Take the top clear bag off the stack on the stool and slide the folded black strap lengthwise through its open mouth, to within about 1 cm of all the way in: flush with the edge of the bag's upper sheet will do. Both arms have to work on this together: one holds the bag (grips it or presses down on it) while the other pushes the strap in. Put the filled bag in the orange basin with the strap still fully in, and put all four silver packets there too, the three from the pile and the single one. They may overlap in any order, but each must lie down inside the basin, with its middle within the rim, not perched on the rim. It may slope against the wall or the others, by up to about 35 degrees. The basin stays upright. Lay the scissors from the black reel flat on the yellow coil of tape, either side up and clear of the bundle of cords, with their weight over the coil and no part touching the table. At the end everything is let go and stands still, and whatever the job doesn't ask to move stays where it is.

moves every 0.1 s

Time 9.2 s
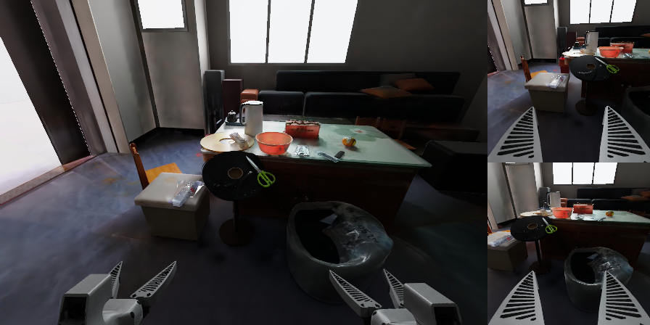C527 R570619329501540592600496501119e551563168 L442615330499536593600499501119e440563168 E500527

B505501499 E497500
B510501500
B515502500
B519503501
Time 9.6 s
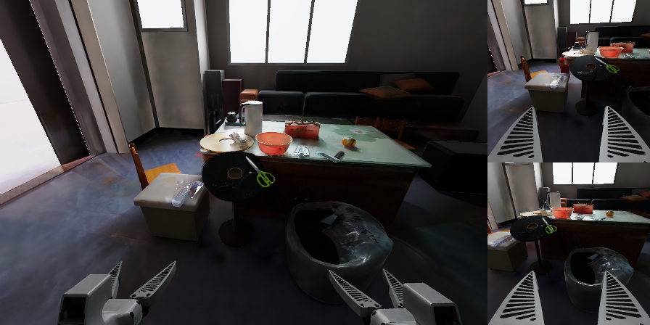C527 R570619329501540592600496501119e551563169 L442615331499536593600499501119e440563168 E500527

B521503501
B522504501
B522504501
B522504501
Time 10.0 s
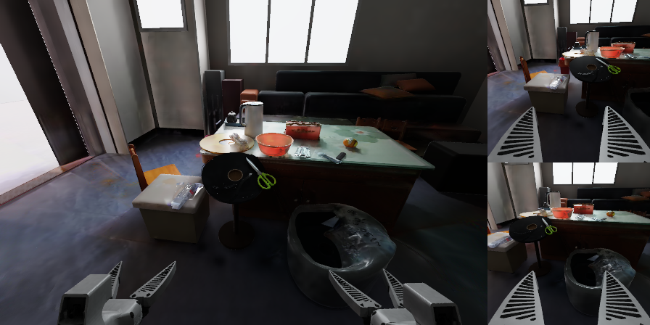C527 R571619325500540592600496501119e553563164 L443615326499536593600499501119e442563163 E500527

B522504500
B522504500
B522504501
B522504501
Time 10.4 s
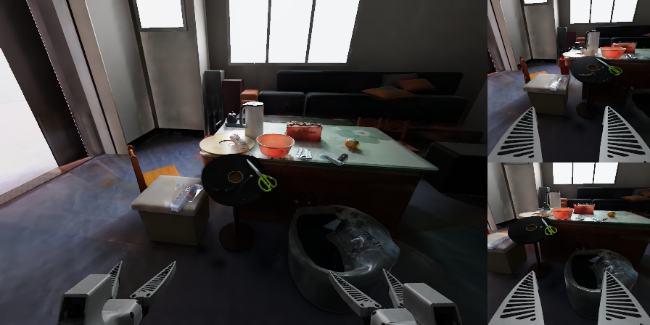C528 R572617327501540592600496501119e552561166 L444614329500536593600499501119e441561166 E500527

B523504501
B523504501
B523504501
B523504501
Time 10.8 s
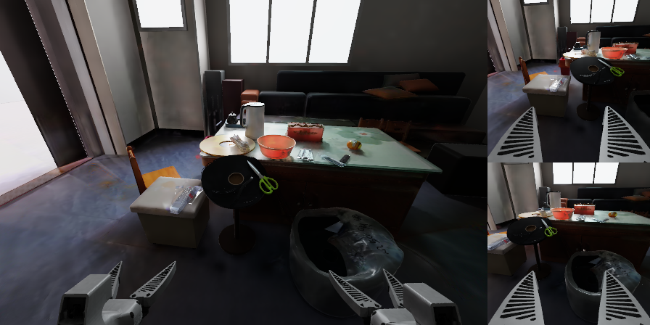C528 R570619329500540592600496502119e552563168 L442615330499536593600499502119e441562167 E500527

B522504501
B522504501
B522504501
B522504501
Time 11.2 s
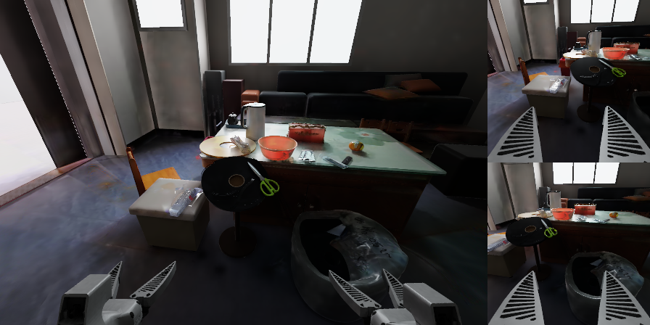C527 R572619328501540592600496501119e552563167 L443615329500536593600499501119e441563167 E500527

B522504501
B522504502
B522504502
B522504501
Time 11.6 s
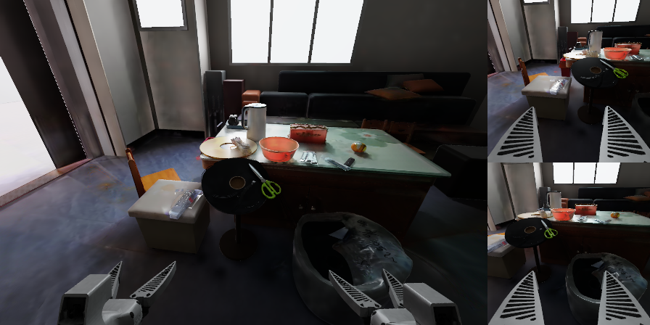C527 R569617325500540592600496502119e551561164 L441613325498536593600499502119e441561162 E500527

B522504501
B523504501
B523504501
B523504501
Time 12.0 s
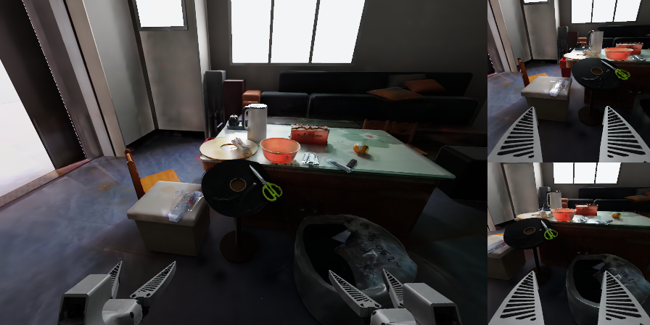C527 R571621331500540592600496502119e553565170 L443618332499536593600499502119e442565169 E500527

B523504501
B522504501
B522504501
B522504502
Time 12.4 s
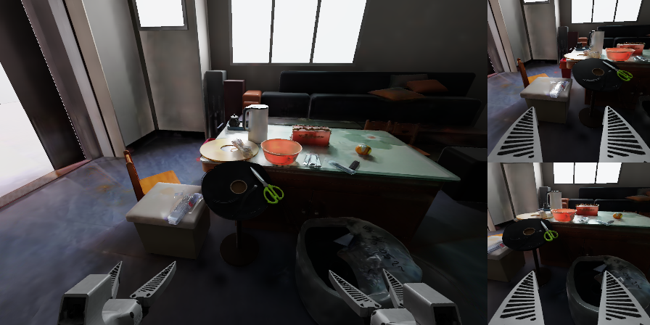C527 R573621329500540592600496502119e555565167 L445618329498536593600499502119e445565166 E500527

B522504502
B522504501
B522504501
B522504501
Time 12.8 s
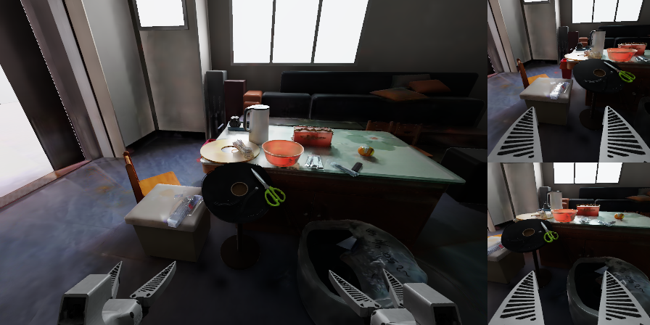C526 R568617330501540592600496501119e549561169 L440613331499536593600499501119e438561169 E500527

B522504501
B523504501
B523504501
B523504502
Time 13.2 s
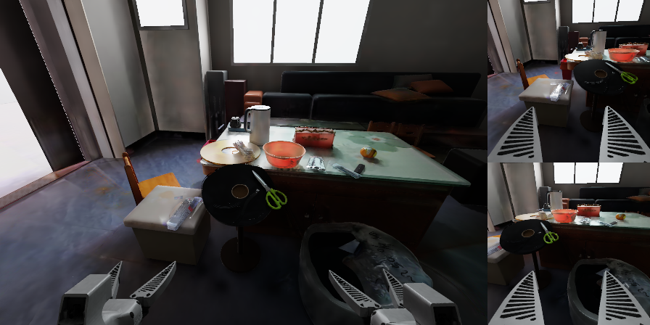C527 R571618328502540592600496500119e550562168 L443614331500536593600499500119e439562168 E500527

B523504502
B522504501
B522504501
B522504501
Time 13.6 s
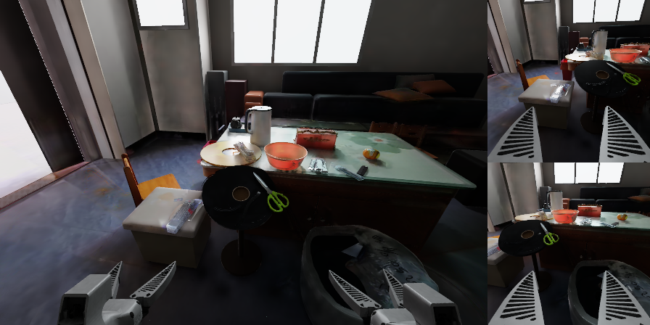C527 R571615329501540592600496501119e551559168 L442611330499536593600499501119e440559168 E500527

B522504501
B522504501
B522504501
B522504501
